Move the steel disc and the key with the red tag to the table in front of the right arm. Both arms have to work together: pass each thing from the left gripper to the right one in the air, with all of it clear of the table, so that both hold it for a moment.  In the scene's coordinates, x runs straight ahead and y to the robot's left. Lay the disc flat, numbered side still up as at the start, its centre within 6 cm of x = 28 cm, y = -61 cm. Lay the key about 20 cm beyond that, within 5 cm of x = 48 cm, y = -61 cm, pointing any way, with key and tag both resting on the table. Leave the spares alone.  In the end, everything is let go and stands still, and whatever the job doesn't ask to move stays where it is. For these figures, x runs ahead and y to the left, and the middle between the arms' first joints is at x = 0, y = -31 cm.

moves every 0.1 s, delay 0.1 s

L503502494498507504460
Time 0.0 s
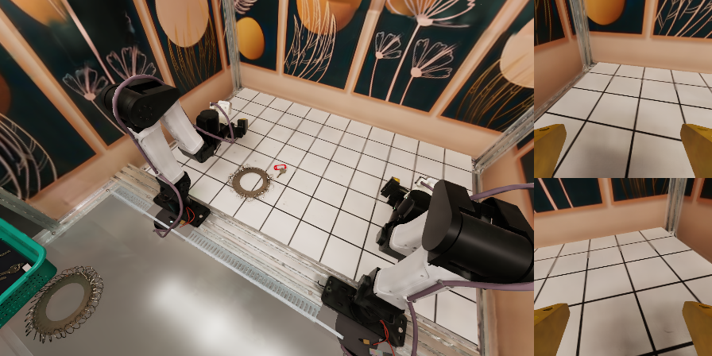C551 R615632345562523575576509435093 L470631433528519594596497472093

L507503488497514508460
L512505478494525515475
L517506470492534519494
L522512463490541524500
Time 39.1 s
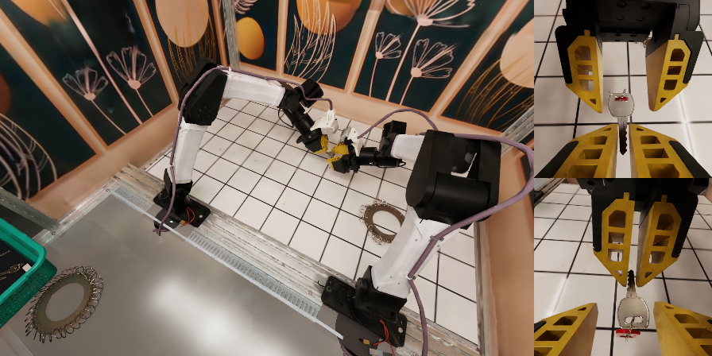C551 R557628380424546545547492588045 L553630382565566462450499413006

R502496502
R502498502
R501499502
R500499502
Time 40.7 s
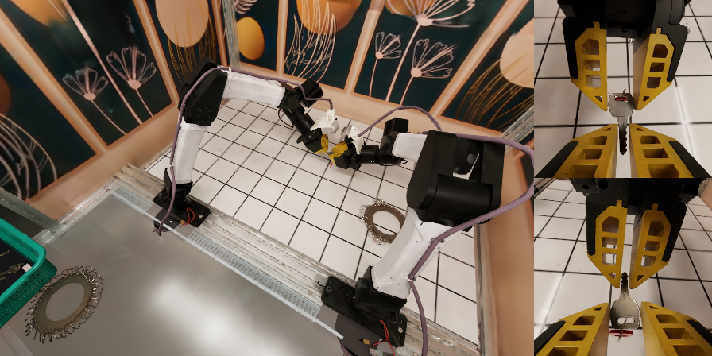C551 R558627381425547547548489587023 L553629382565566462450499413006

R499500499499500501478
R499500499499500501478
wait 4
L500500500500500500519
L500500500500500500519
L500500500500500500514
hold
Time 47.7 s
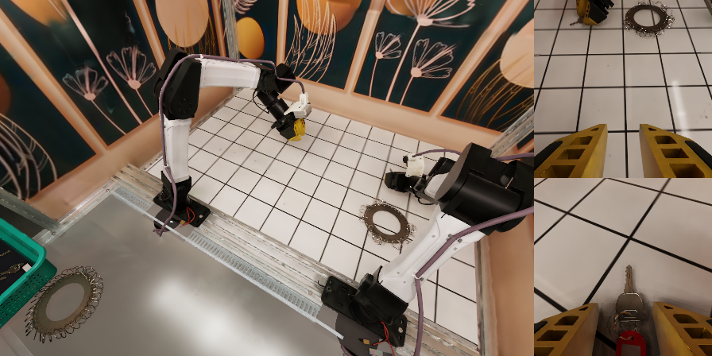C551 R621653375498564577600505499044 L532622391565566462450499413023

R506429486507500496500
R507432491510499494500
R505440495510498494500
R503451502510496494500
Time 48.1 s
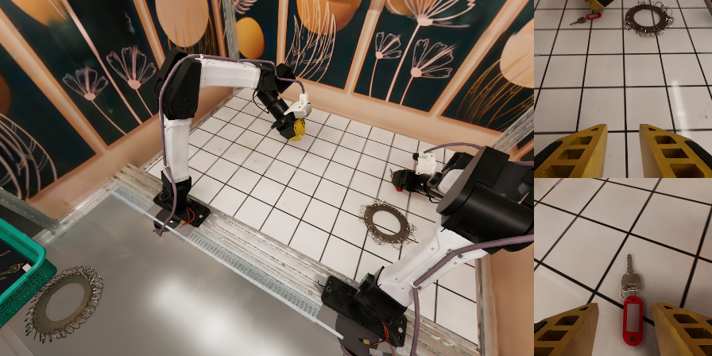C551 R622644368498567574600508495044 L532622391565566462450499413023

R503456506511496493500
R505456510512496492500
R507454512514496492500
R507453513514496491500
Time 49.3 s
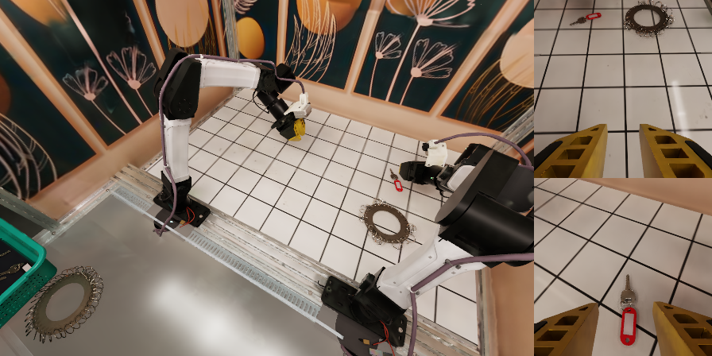C551 R622632369499560580600503500044 L532622391565566462450499413023

R500503499
R500503499
R499503499
R499503499
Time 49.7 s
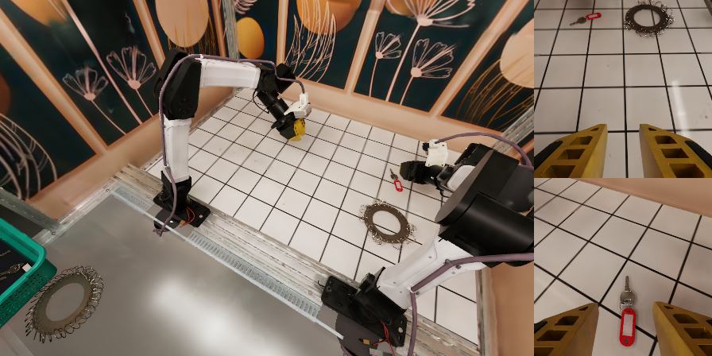C551 R622632369499560580600502500044 L532622391565566462450499413023

R499503499
R500503499
R499503499
R500503499
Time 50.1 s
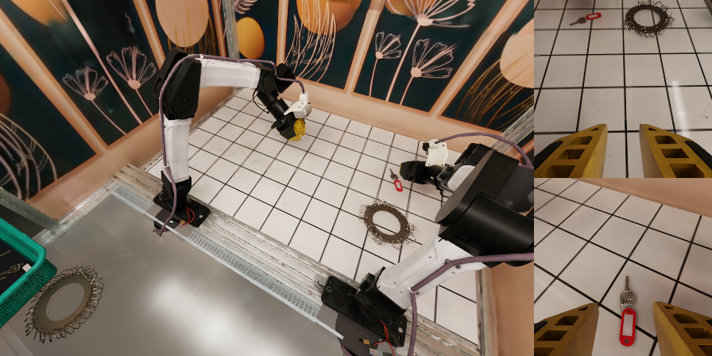C551 R622632369499560580600502500044 L532622391565566462450499413023

R499503499
R499503499
R500503499
R499503499
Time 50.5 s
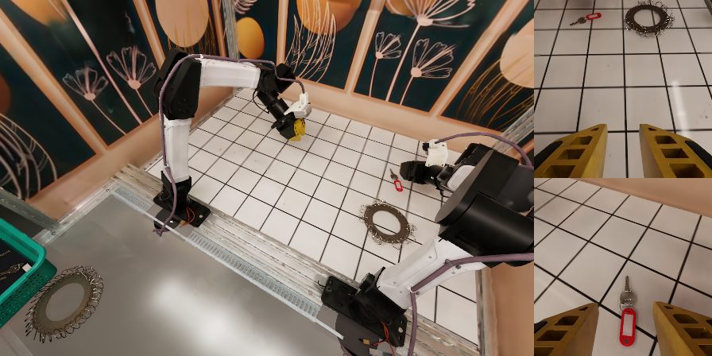C551 R622632369499560580600502500044 L532622391565566462450499413023

R500503499
R500503499
R500503499
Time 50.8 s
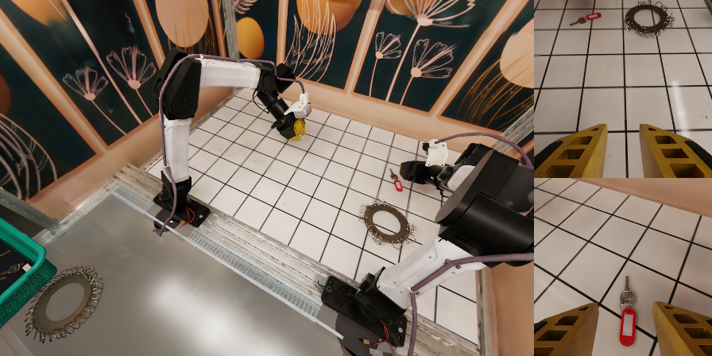C551 R622632369499560580600502500044 L532622391565566462450499413023

R500503499
R500503499
R500502499
R500502499
R499502499
R500502499
R499502499
done
